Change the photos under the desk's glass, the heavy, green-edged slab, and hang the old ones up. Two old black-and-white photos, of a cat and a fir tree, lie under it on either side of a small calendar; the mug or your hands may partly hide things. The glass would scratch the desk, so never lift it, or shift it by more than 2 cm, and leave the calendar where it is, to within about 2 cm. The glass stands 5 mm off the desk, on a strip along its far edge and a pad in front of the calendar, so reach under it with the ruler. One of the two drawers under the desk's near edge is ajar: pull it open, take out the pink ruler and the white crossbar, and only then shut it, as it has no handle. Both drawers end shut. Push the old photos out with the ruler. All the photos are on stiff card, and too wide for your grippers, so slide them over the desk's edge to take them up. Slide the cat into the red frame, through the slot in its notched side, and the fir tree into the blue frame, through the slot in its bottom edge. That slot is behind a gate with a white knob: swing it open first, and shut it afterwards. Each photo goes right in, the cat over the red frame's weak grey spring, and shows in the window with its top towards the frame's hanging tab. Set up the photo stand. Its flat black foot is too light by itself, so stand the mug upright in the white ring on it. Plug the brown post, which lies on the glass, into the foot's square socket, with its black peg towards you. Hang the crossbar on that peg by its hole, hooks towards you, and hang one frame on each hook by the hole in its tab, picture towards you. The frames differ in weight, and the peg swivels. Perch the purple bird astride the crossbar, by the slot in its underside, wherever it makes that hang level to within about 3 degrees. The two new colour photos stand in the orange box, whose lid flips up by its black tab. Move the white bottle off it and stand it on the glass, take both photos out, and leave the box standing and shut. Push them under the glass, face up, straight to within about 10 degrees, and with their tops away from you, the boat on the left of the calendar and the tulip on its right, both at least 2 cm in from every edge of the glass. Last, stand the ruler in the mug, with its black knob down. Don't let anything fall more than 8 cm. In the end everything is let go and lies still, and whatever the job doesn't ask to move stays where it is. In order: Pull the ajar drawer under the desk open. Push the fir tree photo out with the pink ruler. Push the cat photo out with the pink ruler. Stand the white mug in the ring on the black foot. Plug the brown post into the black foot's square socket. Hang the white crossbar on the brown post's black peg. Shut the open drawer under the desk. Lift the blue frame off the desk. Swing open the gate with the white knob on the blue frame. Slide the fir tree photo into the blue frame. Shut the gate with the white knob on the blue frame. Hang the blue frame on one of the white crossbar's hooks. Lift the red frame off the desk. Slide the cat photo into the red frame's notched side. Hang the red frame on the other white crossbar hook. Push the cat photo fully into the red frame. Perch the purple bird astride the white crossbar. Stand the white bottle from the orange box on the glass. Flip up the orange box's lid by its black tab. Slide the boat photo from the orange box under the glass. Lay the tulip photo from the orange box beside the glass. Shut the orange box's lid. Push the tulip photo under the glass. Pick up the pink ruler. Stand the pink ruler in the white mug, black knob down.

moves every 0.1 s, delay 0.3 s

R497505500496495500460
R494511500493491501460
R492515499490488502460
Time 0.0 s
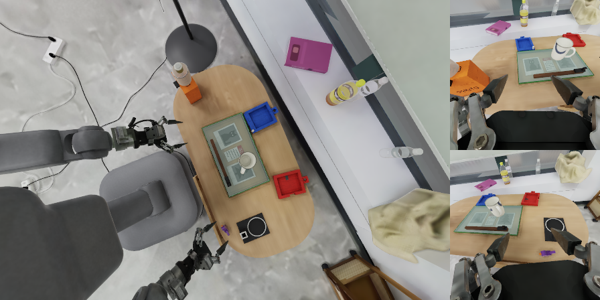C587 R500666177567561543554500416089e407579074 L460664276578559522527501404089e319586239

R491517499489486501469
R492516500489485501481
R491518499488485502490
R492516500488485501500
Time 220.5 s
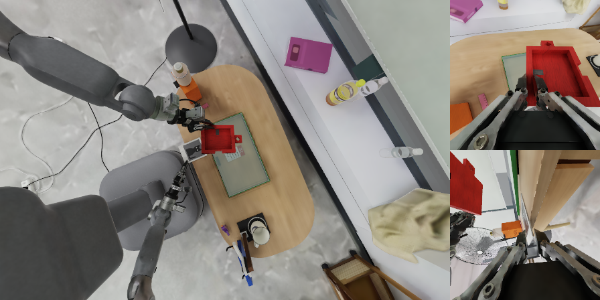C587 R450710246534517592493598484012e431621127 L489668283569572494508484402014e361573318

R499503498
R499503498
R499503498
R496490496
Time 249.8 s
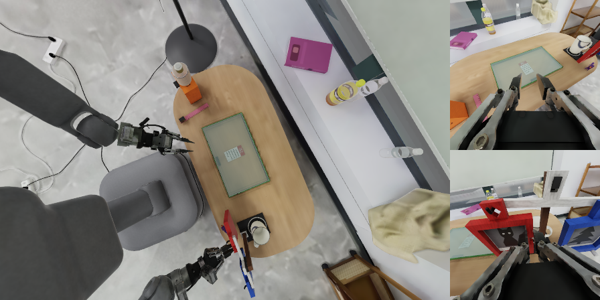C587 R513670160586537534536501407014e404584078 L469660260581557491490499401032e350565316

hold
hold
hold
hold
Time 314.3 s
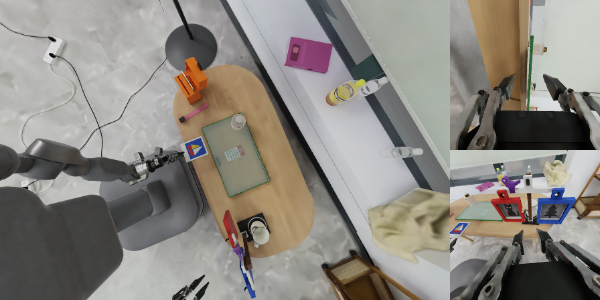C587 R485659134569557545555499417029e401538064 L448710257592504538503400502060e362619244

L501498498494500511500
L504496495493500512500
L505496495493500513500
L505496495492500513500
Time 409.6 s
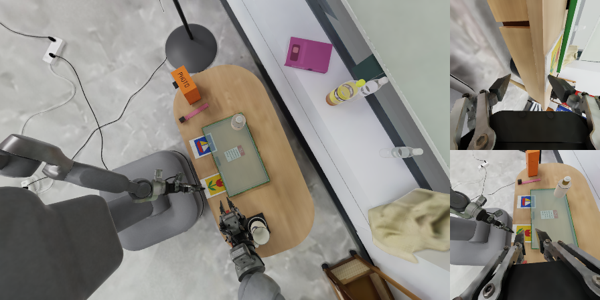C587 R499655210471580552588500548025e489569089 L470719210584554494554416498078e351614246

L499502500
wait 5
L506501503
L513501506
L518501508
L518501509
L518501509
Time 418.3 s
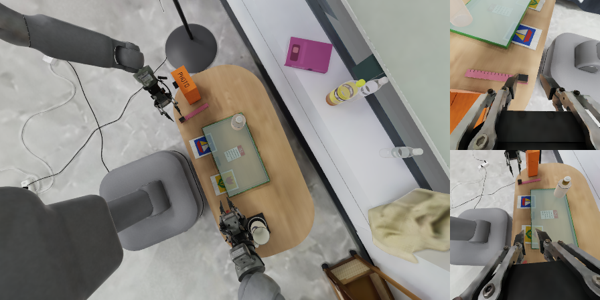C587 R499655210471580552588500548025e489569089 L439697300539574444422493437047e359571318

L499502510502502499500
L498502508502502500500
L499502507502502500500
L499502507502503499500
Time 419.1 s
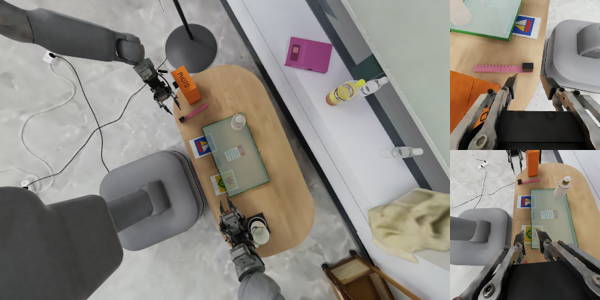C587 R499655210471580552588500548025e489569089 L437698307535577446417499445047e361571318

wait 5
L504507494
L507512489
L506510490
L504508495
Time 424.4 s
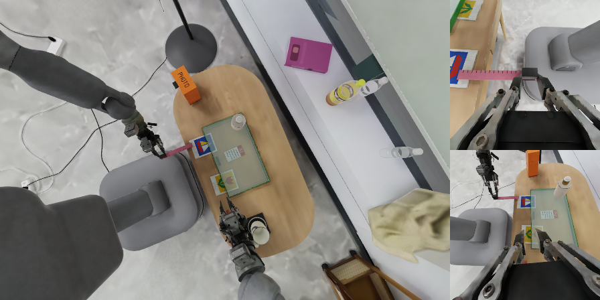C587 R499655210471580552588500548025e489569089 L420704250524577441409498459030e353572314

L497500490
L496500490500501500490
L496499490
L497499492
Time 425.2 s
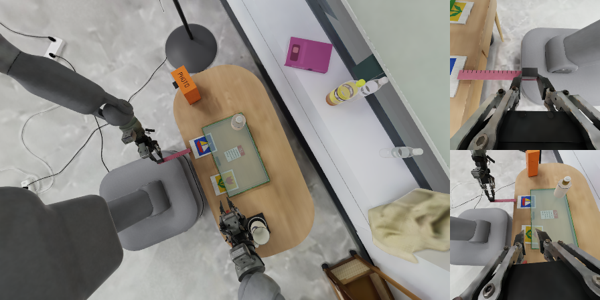C587 R499655210471580552588500548025e489569089 L417704245523577440408497461030e352572313

L500499497
L500499497
L500499497
hold
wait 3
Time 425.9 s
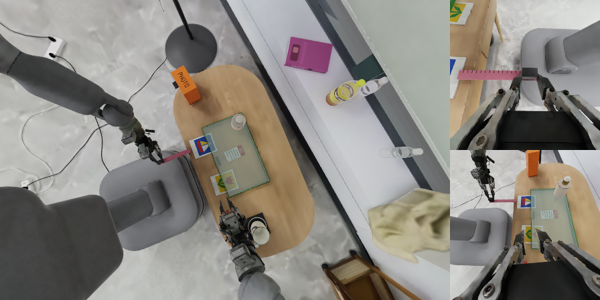C587 R499655210471580552588500548025e489569089 L417704244523577440408497461030e352573313

L500507501502501500490
L501513501503502500490
L508510504
L514505509
L519502512
L522501512
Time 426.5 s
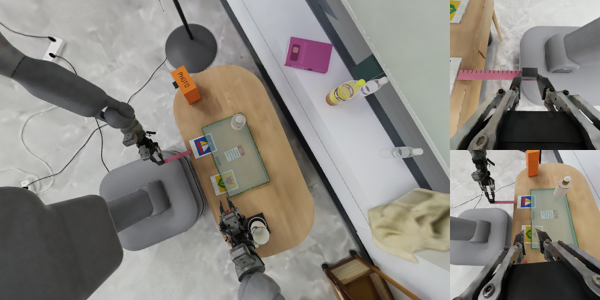C587 R499655210471580552588500548025e489569089 L417706243522578441407497463030e352575312

L524501513
L525501513
L526501514
L527501515
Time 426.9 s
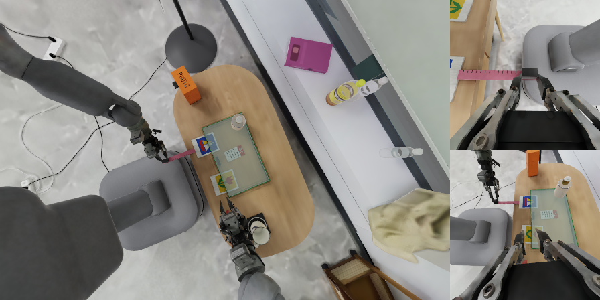C587 R499655210471580552588500548025e489569089 L424707246521578441407497463030e355578312

L529501516
L529501516
L519500511
L516500510
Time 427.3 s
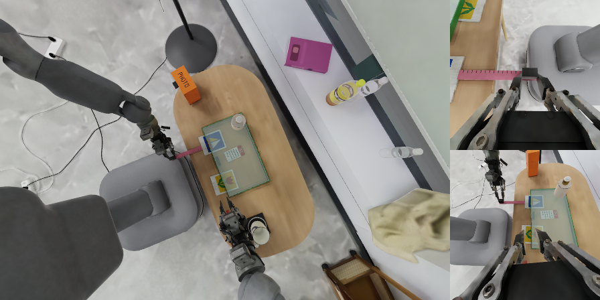C587 R499655210471580552588500548025e489569089 L433707250521578441407497463030e358581312

L516501510
L519501511
L513501509
L517500510
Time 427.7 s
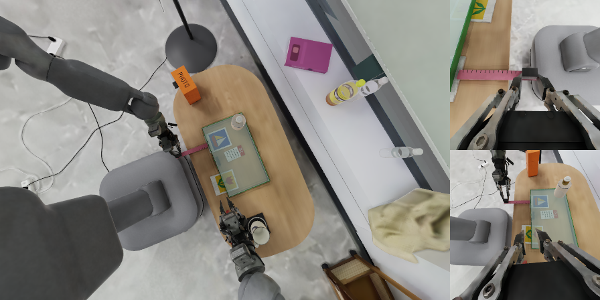C587 R499655210471580552588500548025e489569089 L440707253521578441407497463030e361584311

L519499512502498499490
L520499512502498499490
L520499512502498498490e503506497
L519499512502498498490e502505497
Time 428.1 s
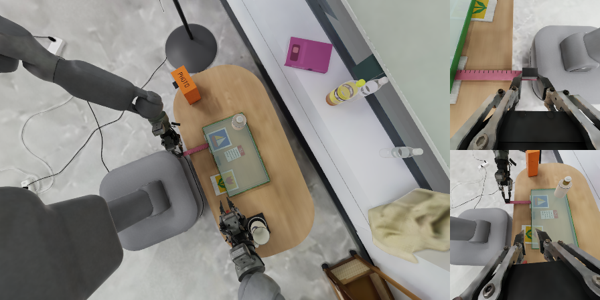C587 R499655210471580552588500548025e489569089 L442707253519578440407495464031e364586311

L519499512501497498490
L518499511501498498490
L517499511501498498490
L516498510502498498490
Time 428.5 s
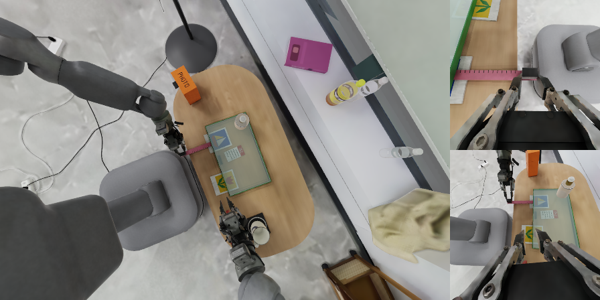C587 R499655210471580552588500548025e489569089 L445708254519578441407495464031e365587310

L513498510502498498490
L512497509501498498490
L512497509501498498490
L512498509501498498490
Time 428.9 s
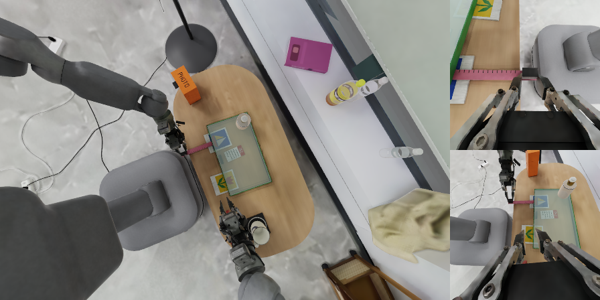C587 R499655210471580552588500548025e489569089 L446708255518578441407495464031e366588310

L512498509501498497490
L512498509501498498490
L512498509502498498490
L512497509502498498490
L512497509501498498490
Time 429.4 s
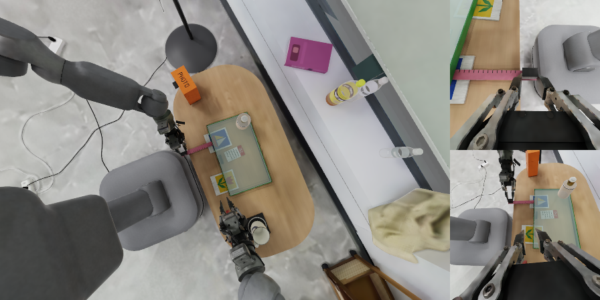C587 R499655210471580552588500548025e489569089 L446708255519578441407495464031e366588310

L512498509501498498490
L512498509501498498490
L498497504501498498490
L485497498501498498490
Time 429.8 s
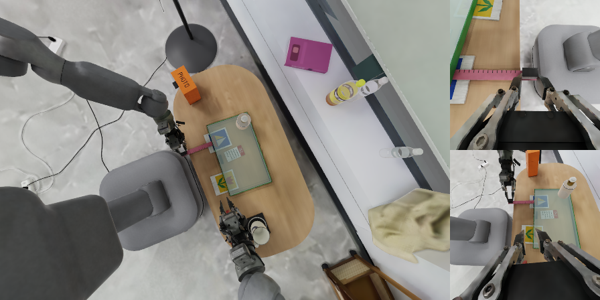C587 R499655210471580552588500548025e489569089 L446708255519578441407495464031e365588310

L474497494
L468498488
L472488485
L477478483
L492483474
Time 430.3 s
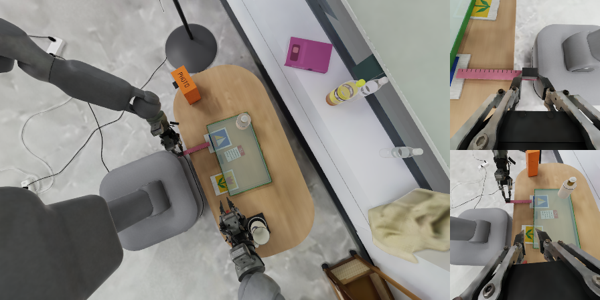C587 R499655210471580552588500548025e489569089 L440707254522579442408497462030e361584311

L503494466
L509498461
L508499462
L508500463
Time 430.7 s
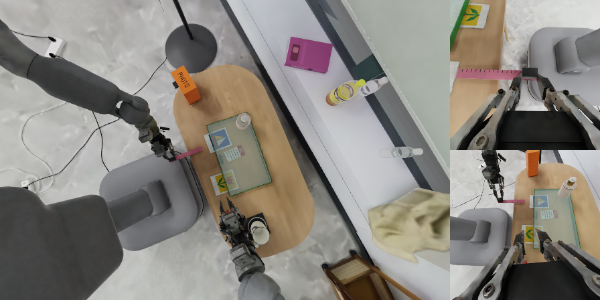C587 R499655210471580552588500548025e489569089 L434702246521579443408497462030e356580312

L509500464e501521484
L506499478e499513489
L506499478
L508502474
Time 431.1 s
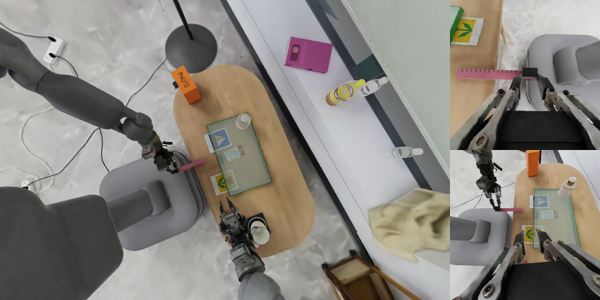C587 R499655210471580552588500548025e489569089 L437702230521579442408497462030e358587307

L510499462
L507499477
L507500479
L508502476
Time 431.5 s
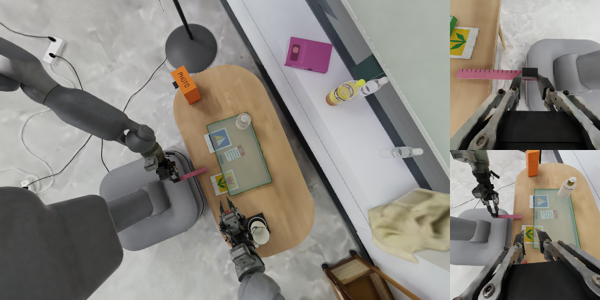C587 R499655210471580552588500548025e489569089 L440703219521579442408497462030e359593302

L508500469
L506501478
L506501484
L504502488
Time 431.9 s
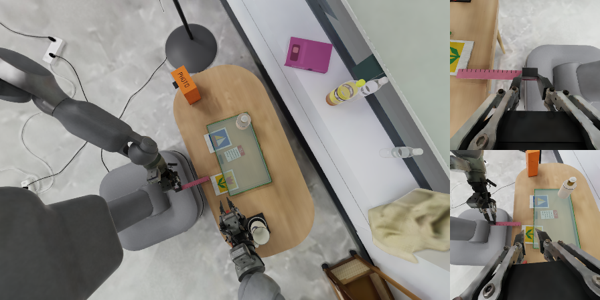C587 R499655210471580552588500548025e489569089 L443703208521579442408497462030e361599297

L504502490
L503502492
L503502494
L503502495
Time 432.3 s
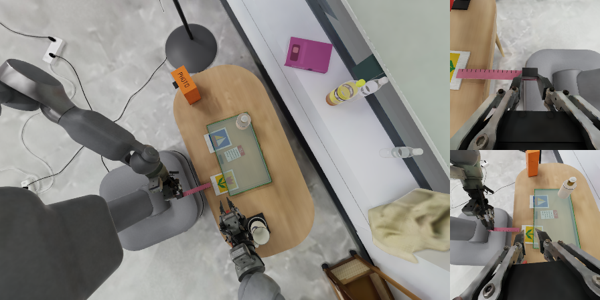C587 R499655210471580552588500548025e489569089 L444703201521578442407497462030e363603293

L503502495
L503501495
L502501496
L502502499
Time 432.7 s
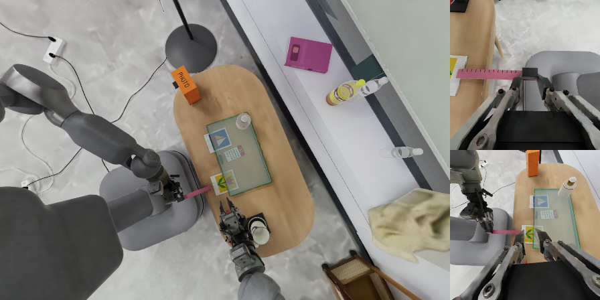C587 R499655210471580552588500548025e489569089 L445703197521578442407497462030e364605291

L502502501
L501502502
L501501502
L501501502
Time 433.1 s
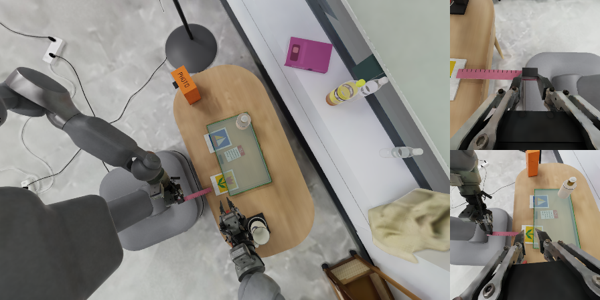C587 R499655210471580552588500548025e489569089 L446703196521578442407497462030e365606290

L501501502
L501501502
L501501502
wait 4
L499505501
L499509502
L500510502
L501509501
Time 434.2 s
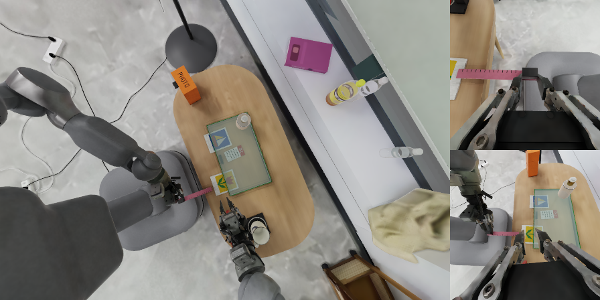C587 R499655210471580552588500548025e489569089 L446703196521579442408497462030e365606290

L507505503
L511502504
L517500506
L519499508
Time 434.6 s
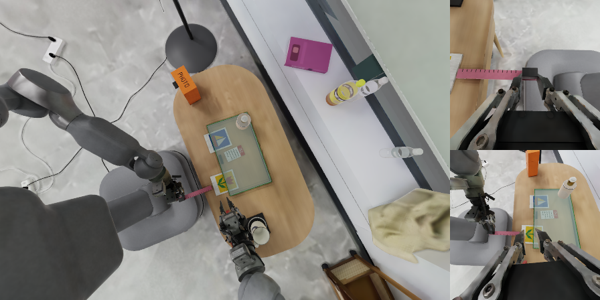C587 R499655210471580552588500548025e489569089 L446707197521579442408497462030e366607289

L521499510
L521499511
L523500511
L524500512
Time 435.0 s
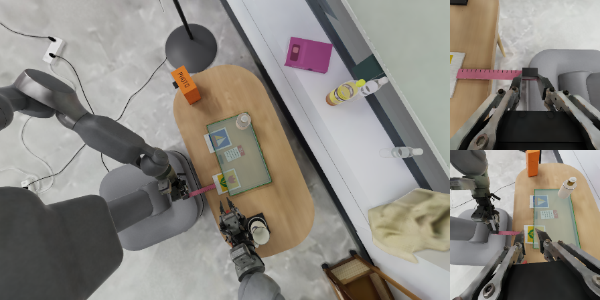C587 R499655210471580552588500548025e489569089 L452707200521579442407497462030e369608289

L523499511
L519499510
L516499508
L510499504
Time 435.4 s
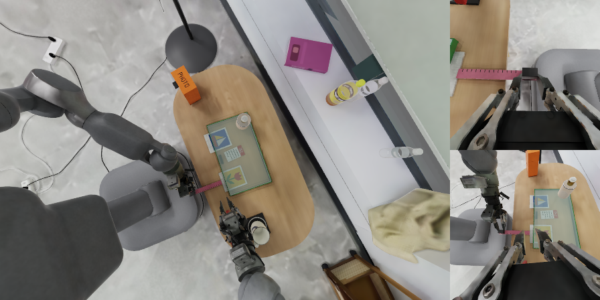C587 R499655210471580552588500548025e489569089 L460707205521579442407497462030e374608290

L508499503
L508499502
L510499504
L509499504
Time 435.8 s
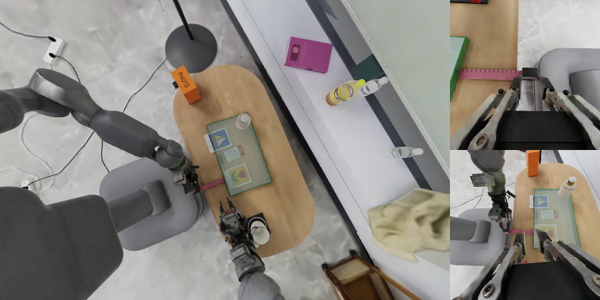C587 R499655210471580552588500548025e489569089 L465707208521579442407497462030e377609290

L508499503
L508499502
L507499502
L504499501
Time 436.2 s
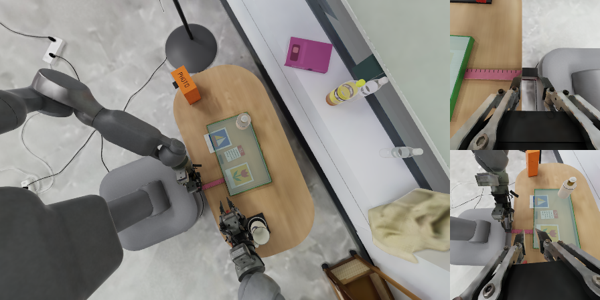C587 R499655210471580552588500548025e489569089 L467708209521579442407497462030e379609290

L502499500
L501499499
L501499499
L501498499
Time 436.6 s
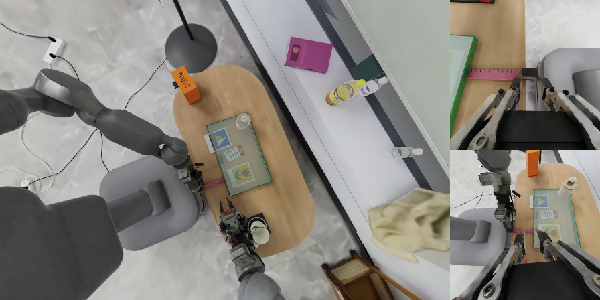C587 R499655210471580552588500548025e489569089 L469708210521579442408497462030e380609290

L501499499
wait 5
L492499496
L483499492
L476500490
L474500490
L475500491
L476500492
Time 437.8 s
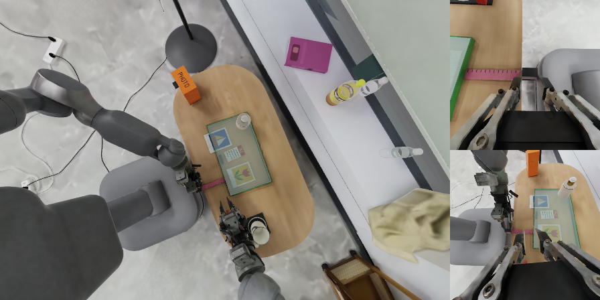C587 R499655210471580552588500548025e489569089 L466707208522578442408497462030e377609290

L475489494
L473478498
L479483512500501499490
L486493526
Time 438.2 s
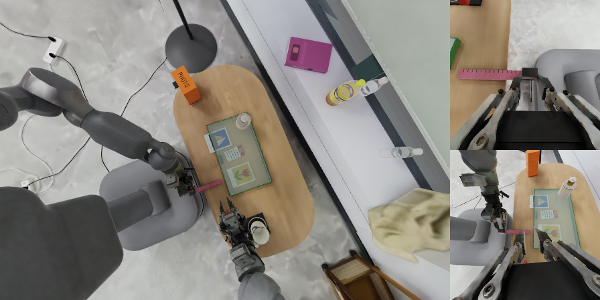C587 R499655210471580552588500548025e489569089 L457706205522579442408497462030e372607291

L489501535
L488501534
L487501534
L487502535
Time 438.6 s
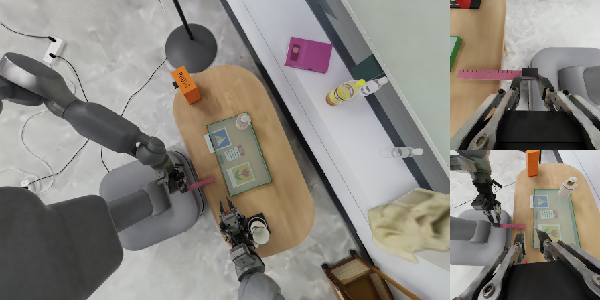C587 R499655210471580552588500548025e489569089 L450702211522578442407498462030e365601297

L488503536
L487504537501501501490
L487504538
L487504538e490485508
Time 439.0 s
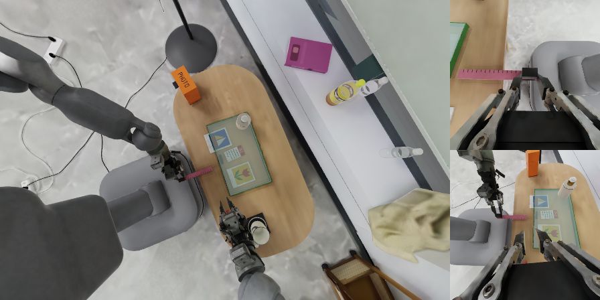C587 R499655210471580552588500548025e489569089 L446701224522578441407498463030e361594303

L488504535e491487506
L488504530
L491503524
L492503520
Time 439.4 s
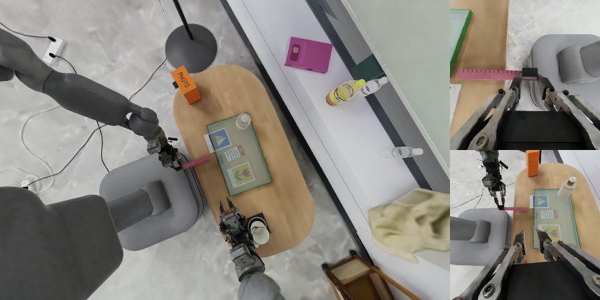C587 R499655210471580552588500548025e489569089 L441702238521578441407498464030e358587307

L493503517
L493502515
L494502512
L494502510
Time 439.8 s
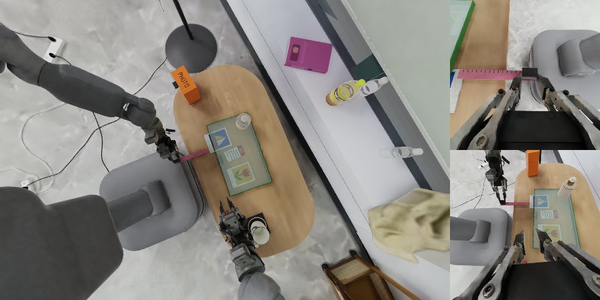C587 R499655210471580552588500548025e489569089 L439702246522578441407498463030e357584309

L494502510
L494502510
L495502510
L495501508
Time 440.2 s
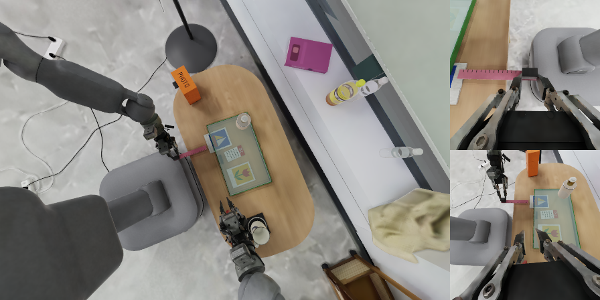C587 R499655210471580552588500548025e489569089 L438703250522578442407498463030e357582310

L496501505
L497501503
L497501502
L497501502
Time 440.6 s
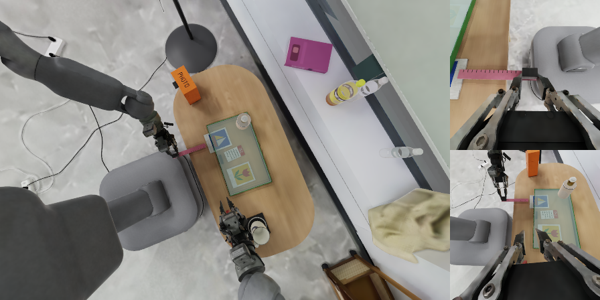C587 R499655210471580552588500548025e489569089 L437703252522578442407498463030e356581310

L498501501
hold
hold
hold
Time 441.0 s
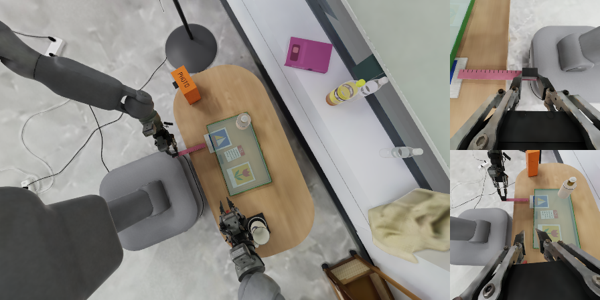C587 R499655210471580552588500548025e489569089 L436703253521578442407498463030e356581311

L499504501
L499507501
L500508499
L501507498
L501507499
L501507500
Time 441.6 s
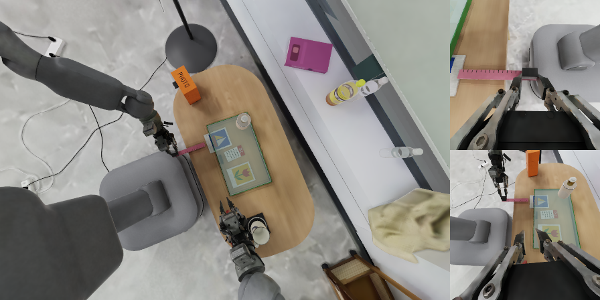C587 R499655210471580552588500548025e489569089 L436705254521579442407498463030e356582310

L501504500
L502501499
L502500499
L502500499
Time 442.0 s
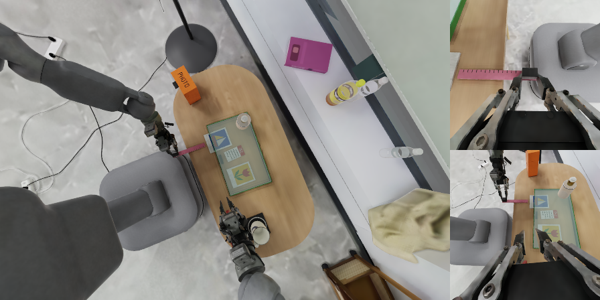C587 R499655210471580552588500548025e489569089 L435707253521579442407497463030e357584309

L502500499
L502500499
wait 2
L500501499
L500502499500501500490
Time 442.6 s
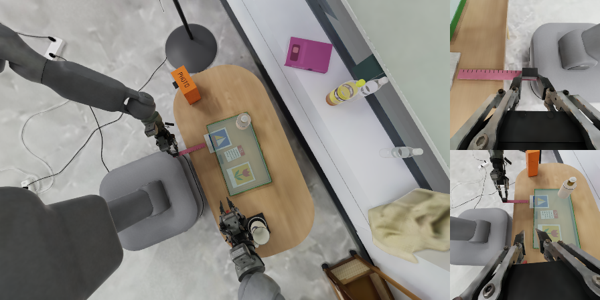C587 R499655210471580552588500548025e489569089 L436708253521579442407498463030e357584309

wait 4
L502500501
L505501502
L505501503
L505501503
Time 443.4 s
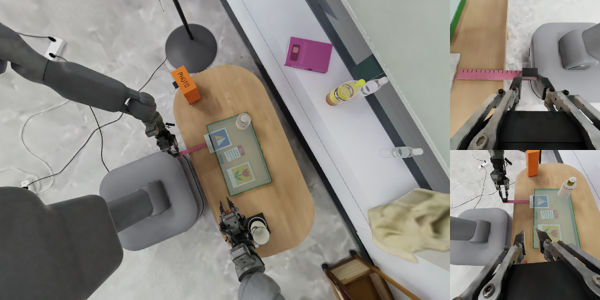C587 R499655210471580552588500548025e489569089 L436708253521579442407498464030e358584309

L506500504
L506500504
L507500504
L508500504
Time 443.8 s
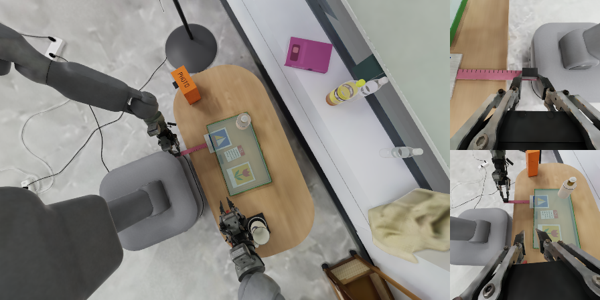C587 R499655210471580552588500548025e489569089 L438708254520578441407498465030e359585309

L507500504
L507500504
L508500504
L507500504
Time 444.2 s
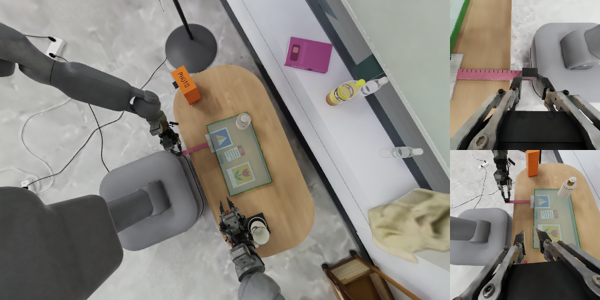C587 R499655210471580552588500548025e489569089 L440708255520579441406498465030e360586309

L507500504
L508500504
L508500504
L508500505
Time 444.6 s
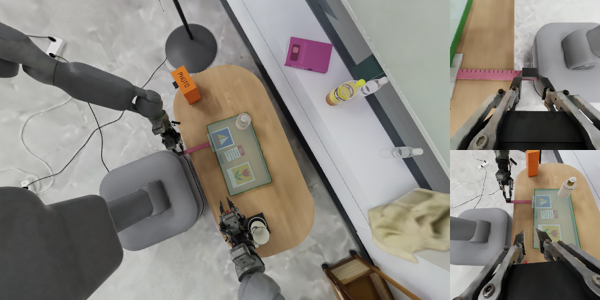C587 R499655210471580552588500548025e489569089 L442708255520579441406497465030e361587308

L508500505
L507500504
L507499504
L508499504
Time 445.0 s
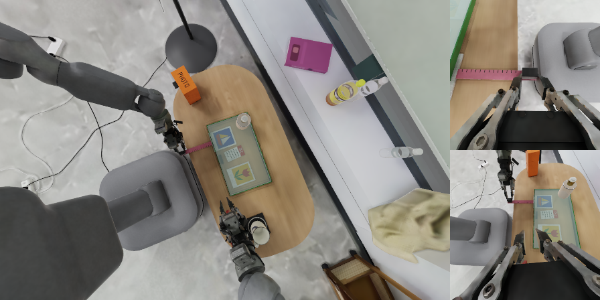C587 R499655210471580552588500548025e489569089 L444708256520579441406497465030e363588308

L508500504
L508500504
L508499504
L507499504
